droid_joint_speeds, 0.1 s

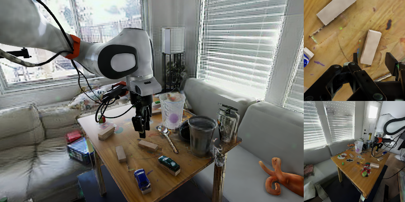R joints -15 -16 9 -135 0 121 55, 464 -47 76, 2 -2 -100, 87 49 1, 49. Camera 127 -451 416, 63 67 -39, 72 -70 -4

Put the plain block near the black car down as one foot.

[-0.02, 0.07, 0.02, 0.00, -0.01, 0.02, 0.18, 0.45]
